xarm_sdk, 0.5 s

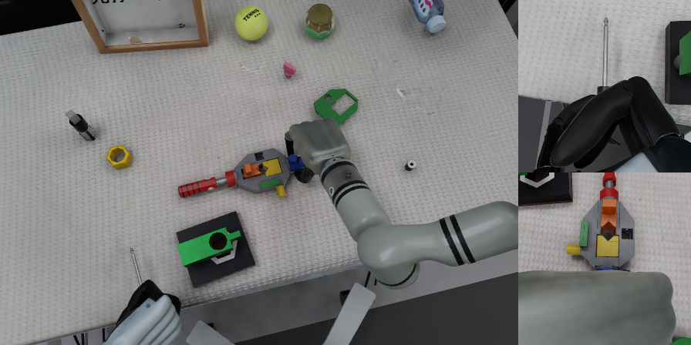R 404 -67 17, -4 48 -87, 100 6 -2, 28, tips -16 97 108, -33 123 135, -29 87 77, -41 86 60, -60 81 54. L 224 229 48, 40 18 -90, 16 -98 -13, 14, tips 15 97 106, 40 110 135, 36 84 80, 49 85 63, 64 81 53. Camera 154 62 770, 31 -8 -95, -22 -98 0
right.set_servo_cartesian([403.5, -66.6, 16.8, -179.0, -29.1, 93.1])
right.set_gripper_position(229)
right.move_thumb(-15.8, 97.5, 108.3)
right.move_index(-32.6, 122.8, 134.5)
right.move_middle(-28.7, 87.0, 77.5)
right.move_ring(-40.9, 86.0, 60.1)
right.move_little(-59.8, 80.6, 54.3)
left.set_servo_cartesian([224.0, 228.5, 48.4, -171.9, -25.0, 5.7])
left.set_gripper_position(117)
left.move_thumb(14.7, 96.5, 106.4)
left.move_index(40.4, 109.6, 135.1)
left.move_middle(35.5, 84.2, 80.4)
left.move_ring(48.6, 85.4, 63.4)
left.move_little(64.1, 81.1, 53.1)

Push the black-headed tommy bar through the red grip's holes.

right.set_servo_cartesian([385.5, -93.0, 56.3, -179.7, -29.3, 89.2])
right.set_gripper_position(0)
right.move_thumb(-15.9, 97.2, 108.7)
right.move_index(-32.5, 122.7, 134.5)
left.set_servo_cartesian([235.5, 183.8, 112.1, -174.6, -23.1, -3.0])
left.set_gripper_position(0)
left.move_thumb(14.7, 96.5, 106.5)
left.move_little(64.2, 81.1, 53.2)
